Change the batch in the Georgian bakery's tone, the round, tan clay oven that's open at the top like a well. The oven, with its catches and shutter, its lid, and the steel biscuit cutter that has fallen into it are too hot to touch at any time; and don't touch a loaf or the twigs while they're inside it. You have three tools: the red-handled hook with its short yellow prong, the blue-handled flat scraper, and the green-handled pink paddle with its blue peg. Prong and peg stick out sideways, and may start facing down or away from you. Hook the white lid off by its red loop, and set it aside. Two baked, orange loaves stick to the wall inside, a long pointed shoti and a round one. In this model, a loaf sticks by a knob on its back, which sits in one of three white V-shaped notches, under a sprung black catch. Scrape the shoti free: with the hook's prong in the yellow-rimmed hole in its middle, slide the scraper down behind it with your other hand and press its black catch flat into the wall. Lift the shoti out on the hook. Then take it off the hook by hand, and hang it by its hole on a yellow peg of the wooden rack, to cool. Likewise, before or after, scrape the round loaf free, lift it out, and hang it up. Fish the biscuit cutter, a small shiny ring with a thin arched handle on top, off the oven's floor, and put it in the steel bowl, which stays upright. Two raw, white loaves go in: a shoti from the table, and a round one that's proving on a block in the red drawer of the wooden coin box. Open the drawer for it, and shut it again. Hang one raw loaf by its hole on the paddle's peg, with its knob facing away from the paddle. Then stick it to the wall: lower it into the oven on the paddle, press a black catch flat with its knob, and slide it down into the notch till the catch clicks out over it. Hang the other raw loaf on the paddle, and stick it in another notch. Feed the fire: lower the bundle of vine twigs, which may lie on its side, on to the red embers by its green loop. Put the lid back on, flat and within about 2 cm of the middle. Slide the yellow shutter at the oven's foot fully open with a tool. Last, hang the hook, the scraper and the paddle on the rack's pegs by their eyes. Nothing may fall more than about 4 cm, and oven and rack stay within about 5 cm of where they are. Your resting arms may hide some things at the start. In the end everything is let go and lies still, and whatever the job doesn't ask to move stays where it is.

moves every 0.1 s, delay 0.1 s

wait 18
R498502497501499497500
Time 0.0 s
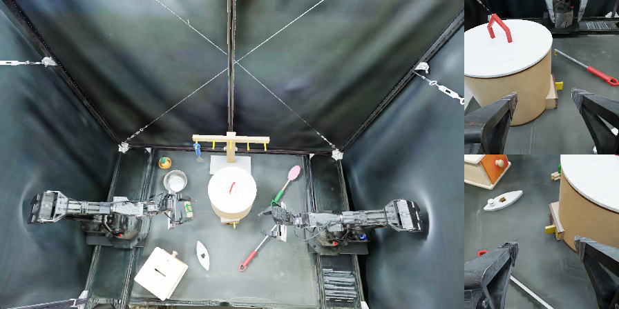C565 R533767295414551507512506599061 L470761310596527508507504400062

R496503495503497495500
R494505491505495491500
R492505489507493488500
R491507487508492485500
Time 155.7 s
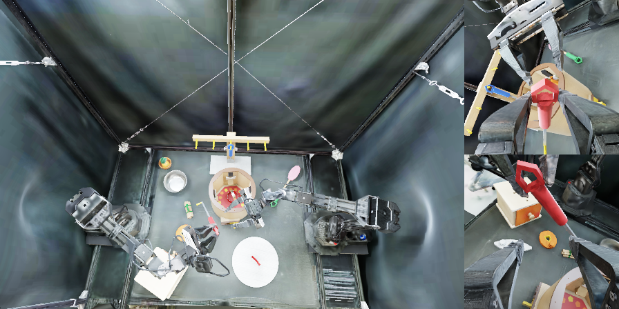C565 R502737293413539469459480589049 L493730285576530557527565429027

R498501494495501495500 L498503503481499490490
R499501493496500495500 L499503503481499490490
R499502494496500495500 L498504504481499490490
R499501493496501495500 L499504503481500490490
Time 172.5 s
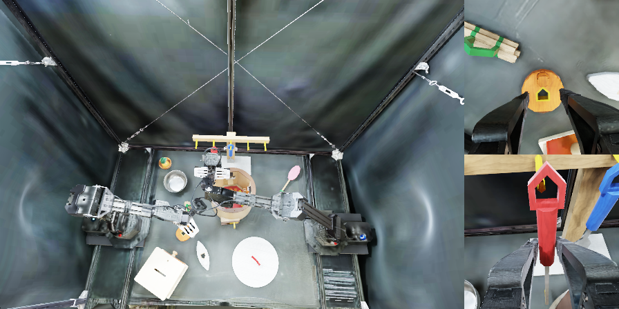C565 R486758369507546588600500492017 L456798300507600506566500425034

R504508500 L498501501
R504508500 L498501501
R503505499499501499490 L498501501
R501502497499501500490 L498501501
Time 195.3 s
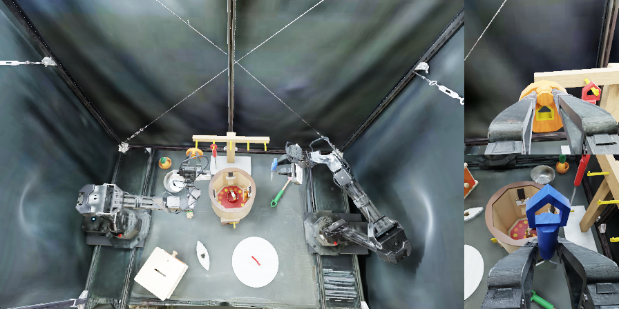C565 R546728340417555506507499600017 L467735365503496600600505497017

R505497499496492502490 L503495500
R503498499497493503490 L503495500
R502498499497493503490 L503495500
R502498500497493503490 L502495501
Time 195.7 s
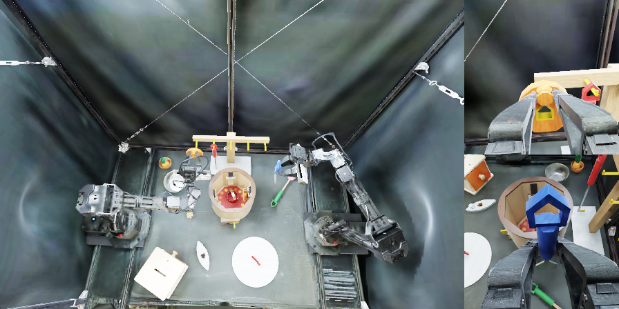C565 R549727337417555498498500600017 L467735365503496600600505497017

R500498502497496502490 L502495501
R498498504497499502490 L502496500
R495498502497499503490 L503496500
R495498500498499503490 L502496500
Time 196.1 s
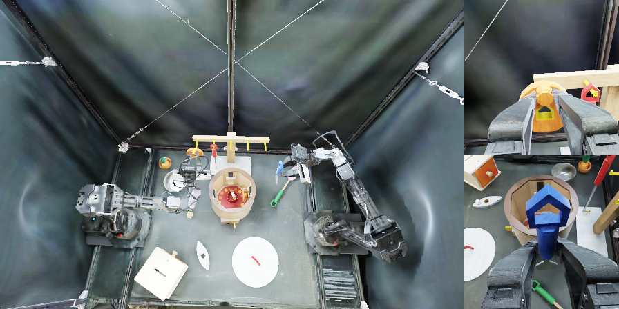C565 R550727336417555495494501600017 L467734365503495600600504497017

R495499500497499503490 L502497500
R496499501498499502490 L502497500
R495500502497499502490 L502497500
R496500502497499502490 L502497500
R496500502497499502490 L502497500
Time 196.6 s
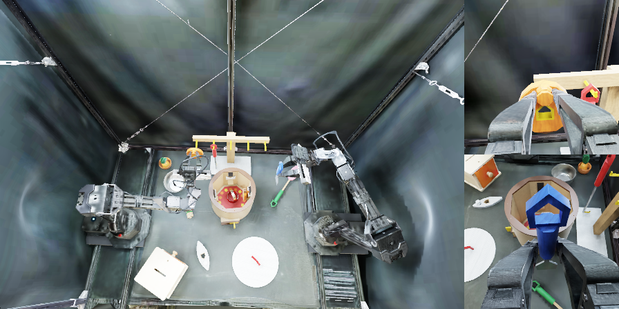C565 R550727336417555494494501600017 L467734365503495600600504497017

R495500502497500502490 L502497500
R495499503498500502490 L502497500
R495500503498500502490 L502497500
R495500503497500502490 L502497500
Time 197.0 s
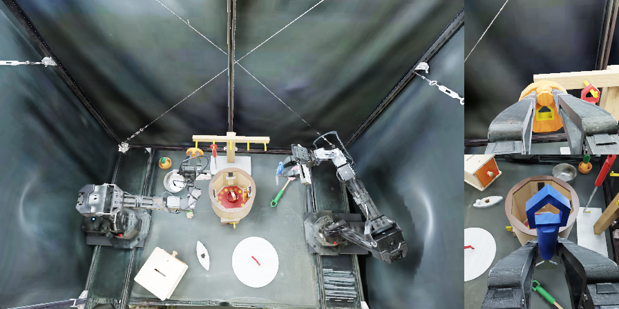C565 R550727336417555495494500600017 L467734365503495600600504497017

R495500503497499503490 L502497500
R495500502497499503490 L502497500
R495500502497500502490 L502497500
R495500502497500502490 L502497500
R496500503497500502490 L502498500
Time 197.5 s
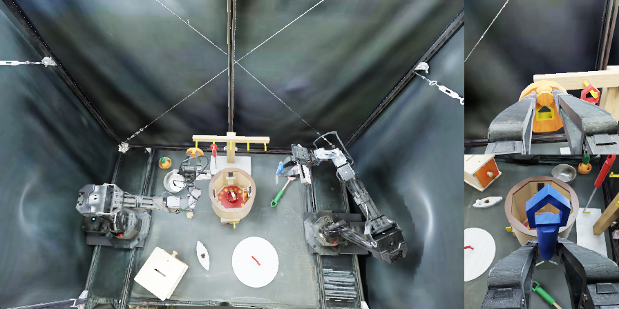C565 R550727336417555495494500600017 L467734365503495600600504497017

R495501503497500502490 L501498500
R495501503497500502490
R495501503497500502490
R495501503497499502490
R496501502497499502490
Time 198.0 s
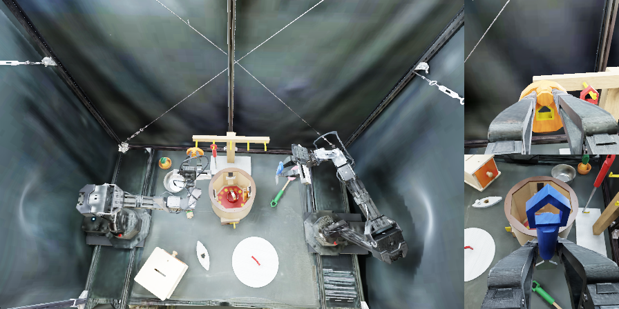C565 R550727336417555495494500600017 L467734365503494600600504497017

R496500502497500502490
R497500502
R497500501
R497501502 L499499505499500498490
R497500501 L498498509497500496490
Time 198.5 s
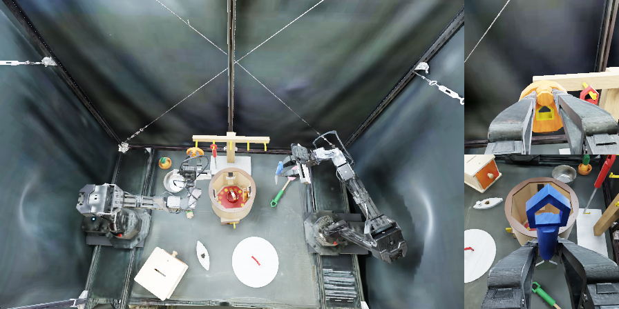C565 R550727336416554494494501600017 L468734365503495600600503497017

R497500501 L498496511498500497490
R497500501 L497495512
R497500501 L500499510500500500490
R497500501 L502502508
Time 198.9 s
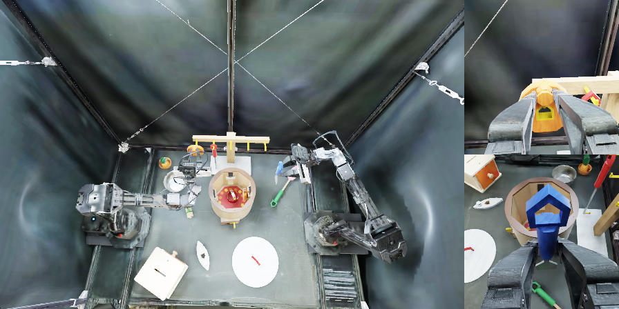C565 R550727336416554494494501600017 L468733369503496600600501497017

R497500501 L502504505500501501490
R497501501 L501504506
R498501501 L500502506
L499502507
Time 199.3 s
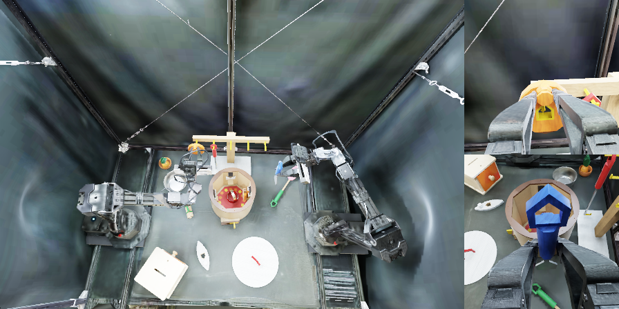C565 R549727336416554494494502600017 L468733371504496600600501496017

L499503508
L499502506
L500501503
L500501500
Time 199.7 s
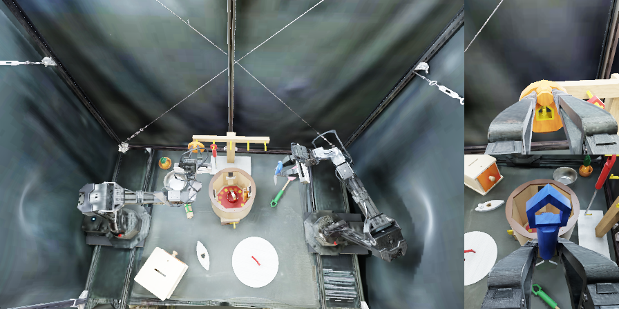C565 R549727337416553493494503600017 L468734372503496600600501497017

L499500499
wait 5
L498500504
L498501508499499501490
L499504512
L500506514499500501490
L501512510499501502490
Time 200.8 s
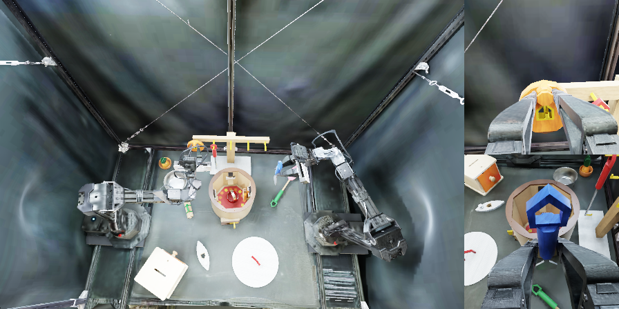C565 R549727337416553493494503600017 L467734375503497600600502497017

L500517505499501503490
L500515501
L500511500
L500505501499500500490
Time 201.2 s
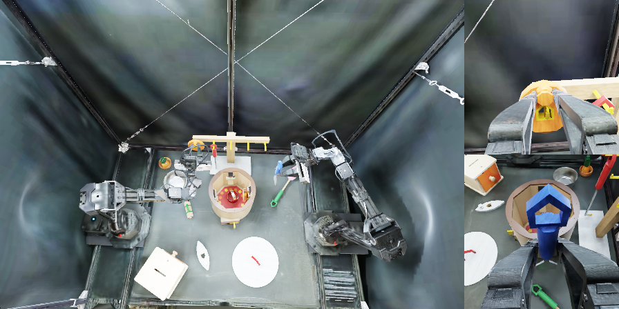C565 R549727337416553493494503600017 L468736376504497600600503496017

L500501501500500499490
L501502501500500499522
L501502501500500499522
L501502501500500500518
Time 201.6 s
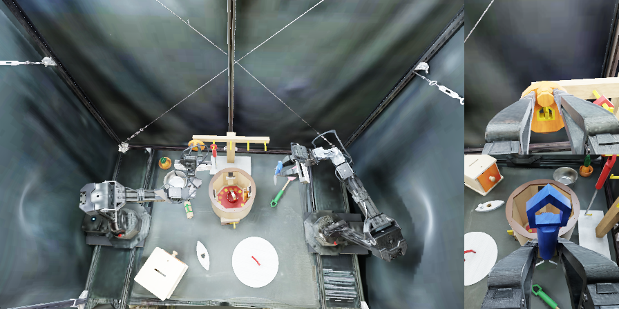C565 R549727337416553493494503600017 L468736376504497600600502496034

L500502501
L500502501
L500502501
L500502502
L498503491
L496503480499499500500
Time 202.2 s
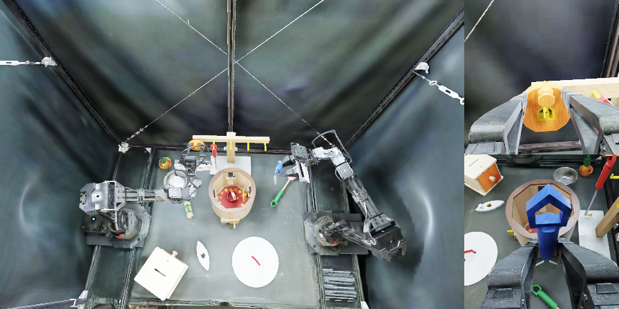C565 R549727337416553493494503600017 L467736376503497600600502497037

L497503469
L499503463499500501500
L504506471498501502500
L509509481497501501500
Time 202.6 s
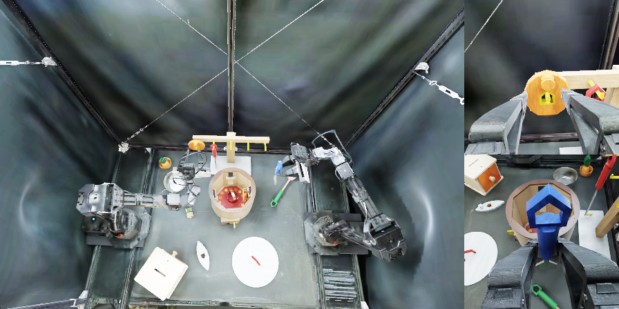C565 R549727337416553493494503600017 L467736366503498600600502497037

L514516489492500501500
L520521492487500500500
L525526497482500500500
L528529501480500499500
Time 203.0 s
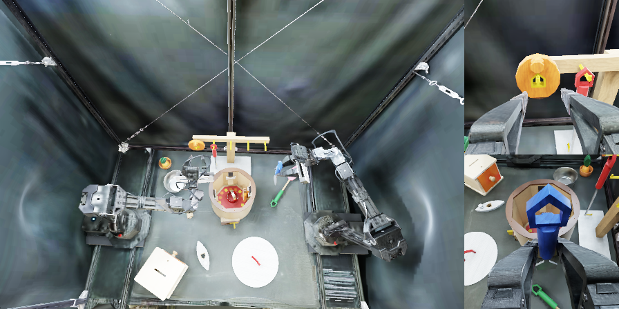C565 R549727337416553493494503600017 L472742363502511599600502497037

L529530505478500499500
L527528508479499499500
L519520508485499499500
L516515509489500499500
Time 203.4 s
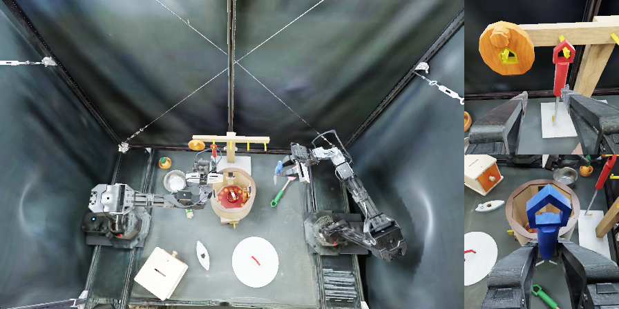C565 R549727337416553493494503600017 L481751364502533594600502497037

L515513510490500499500
L514512511491500498500
L511510510492500498500
L508508507494500499500
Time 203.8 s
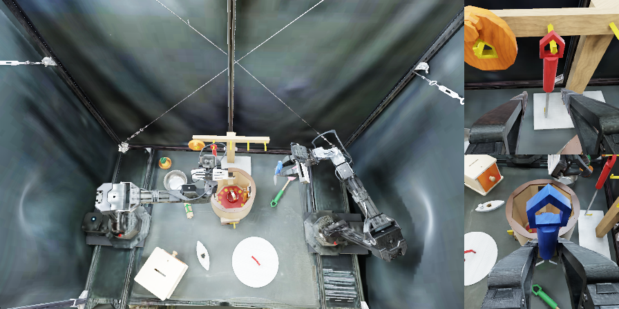C565 R549727337416553493494503600017 L485754367503543590600500497037

L507506506495500499500
L506505506496500499500
L506506507496500499500
L505505508496500499500
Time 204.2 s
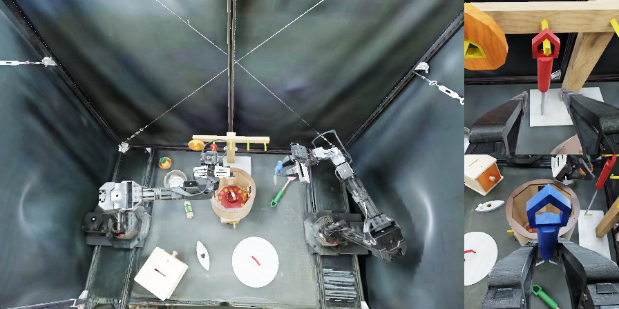C565 R549727337416553493494503600017 L487756369503548588600500497037

L505504506497500500500
L504503504
L503502502
L501502500
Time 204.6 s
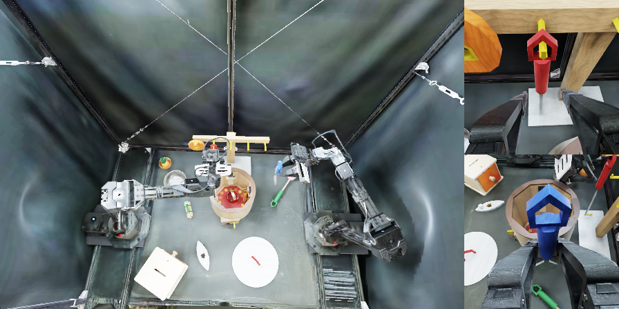C565 R549727337416553493494503600017 L487757370503550587600500497037

L500502501
L500502501
L500502500
L500502500
L500502501
L500502500
hold
L499502500
L499502500
L499502500
L499502501
L499502500
hold
hold
L499502500
L499502501
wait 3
L497505505501501502500
L494509511502501505500
L495510515502500504500
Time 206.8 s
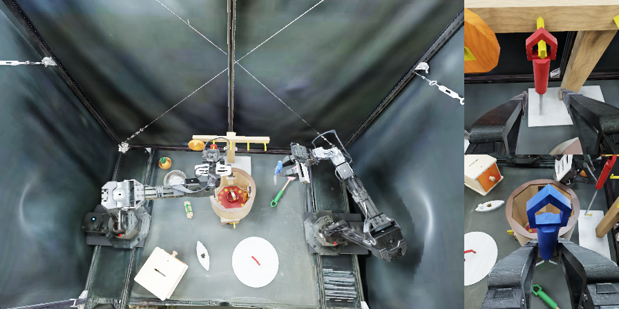C565 R549727337416553493494503600017 L487759371503549587600502496037

L497510515
L499507512500500500500
L500506510
L500505508
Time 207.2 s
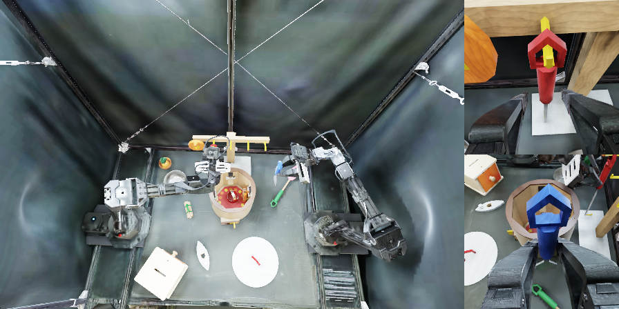C565 R549727337416553493494503600017 L486762376502549587600503496037

L500505508
L501504507
L500503505
L500501503
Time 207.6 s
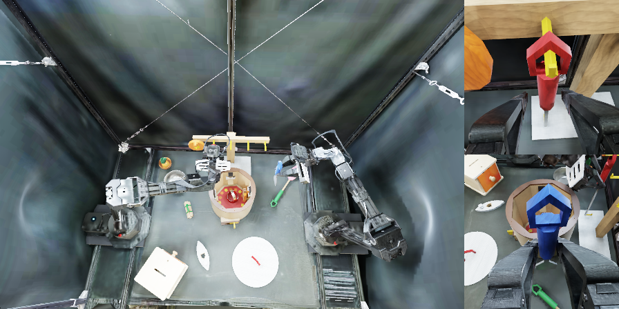C565 R549727337416553493494503600017 L486763379502549587600503496037

hold
L502498500
L503497500501500499500
L503496500
L503495500
L503496500
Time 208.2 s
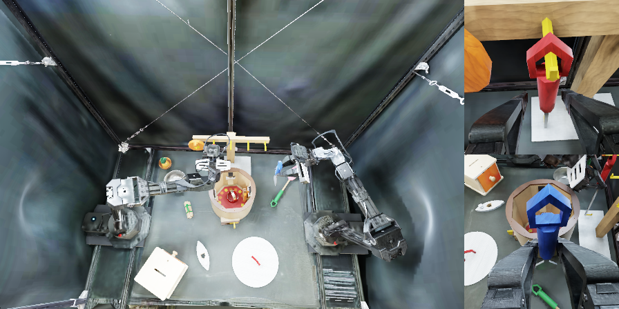C565 R549727337416553493494503600017 L486763379502549587600503496037

L503497499
L503497499
L503496499
L502496500
L502496500
L502497500
L502496500
L502496500
L502498500
L501498500
hold
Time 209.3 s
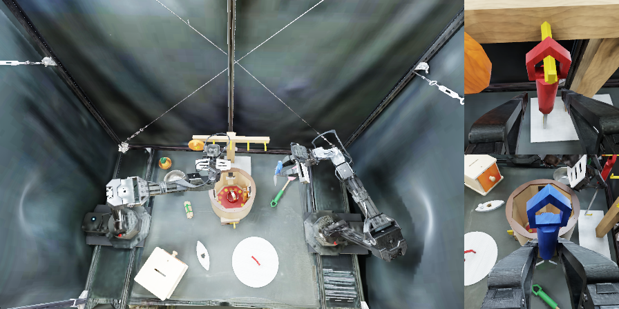C565 R549727337416553493494503600017 L487762379502548588600502496037

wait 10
L500500500499500500462
L500500499499500500462
L500500499500500500476
L500500500500500500484
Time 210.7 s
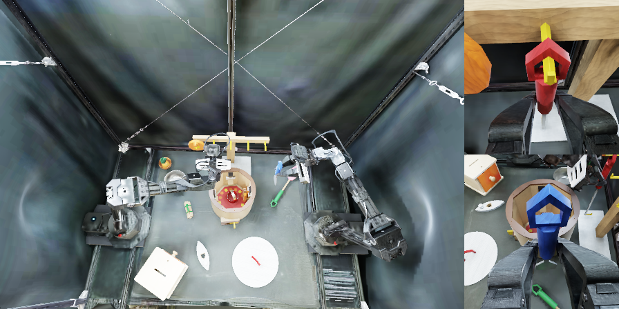C565 R549727337416553493494503600017 L487762379502548587600502497016

L500500500500500500484
L501500499500500500484
L500492499500500499490
L499484499501500498490
L499483499
L499483500
L500489500
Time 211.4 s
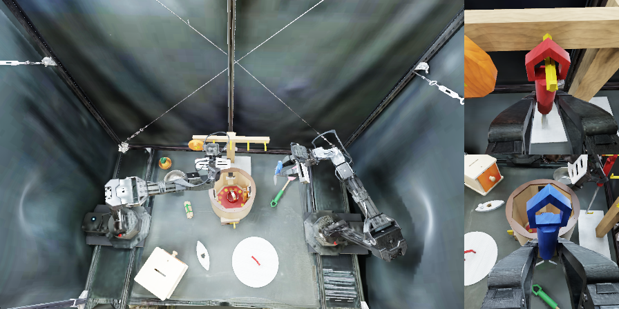C565 R549727337416553493494503600017 L487759379502548588600501497016

L500492499
L500497500
L499501500500500501490
L500503500
L499504501
L500503501
L500503500
L500503500
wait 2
L500502500
L500502500
hold
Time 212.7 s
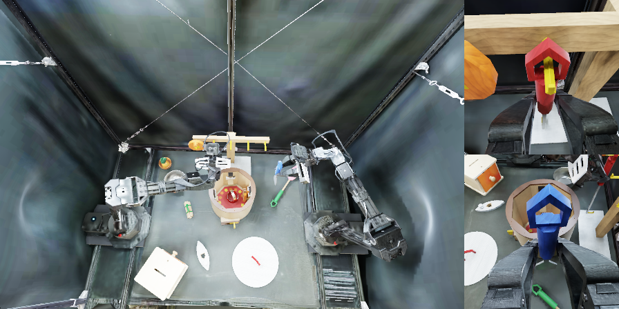C565 R549727337416553493494503600017 L487759379502548588600501497016

L499502500
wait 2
L498499495
L497497490
L497498487
L499498484
L500498484
L499497486
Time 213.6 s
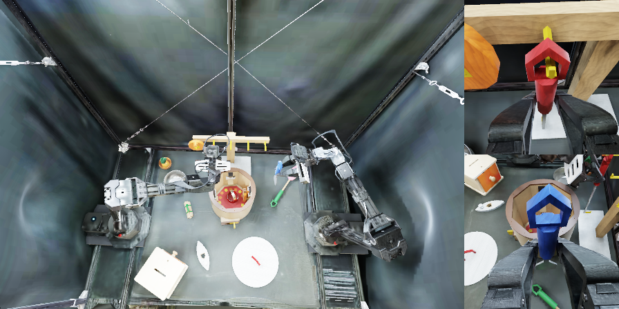C565 R549727337416553493494503600017 L486760376501548588600502497016

L499497486
L499497486
L499495484
L499492482
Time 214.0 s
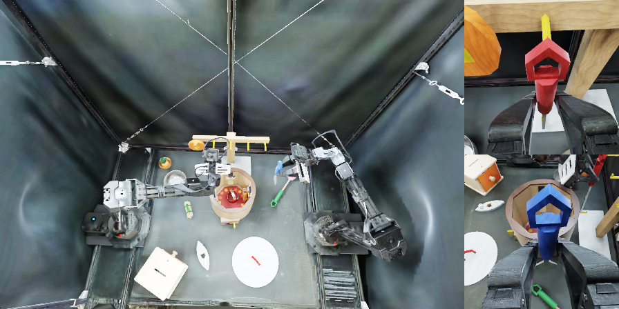C565 R549727337416553493494503600017 L486760372501548588600502497016

L501480480
L503470480500501498490
L500466480500505499490
L496467481499509501490
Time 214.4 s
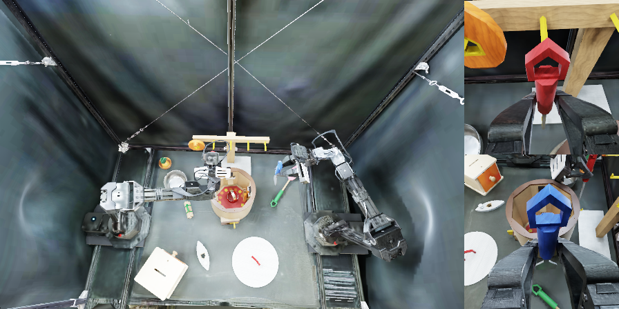C565 R549727337416553493494503600017 L486753366503548588600503496016

L492462487499513501490
L492458492498516501490
L497448498499519498490
L501442501499521496490
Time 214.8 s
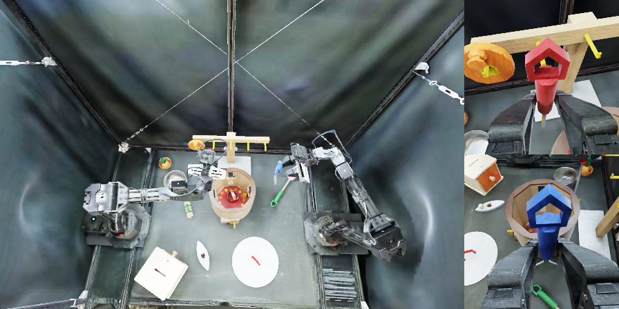C565 R549727337416553493494503600017 L485739362519549585597504476016

L501444503499521496490
L501447502500521496490
L503455497500522496490
L504461493500522497490
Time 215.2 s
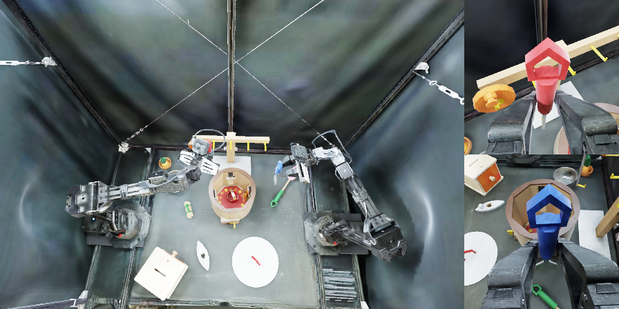C565 R549727337416553493494503600017 L485722362541548577587503451016

L506466488500522496490
L508469485499522496490
L511474482499522496490
L513477480499522495490
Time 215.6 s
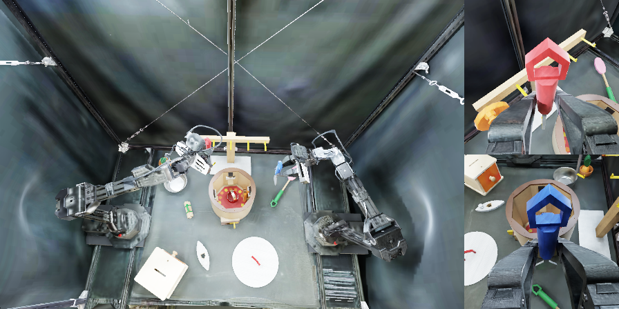C565 R549727337416553493494503600017 L487712357561547564571503430016

L516481476499523495490
L517484475498523495490
L520498475497522497490
L524509475497522499490
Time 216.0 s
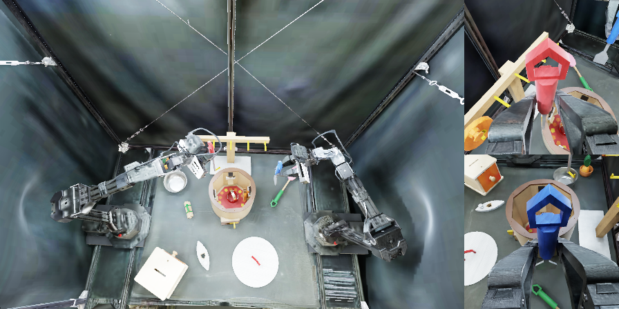C565 R549727337416553493494503600017 L492708349577546544549502413016

L529514474498522498490
L534516474498522497490
L524512483498514497490
L524512484498512496490
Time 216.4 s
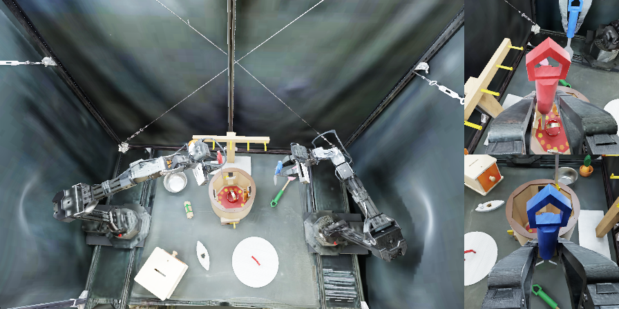C565 R549727337416553493494503600017 L501712340586545524526503403016

L529512481499513496490
L527512483498512497490
L520515486498509497490
L516517487498507498490
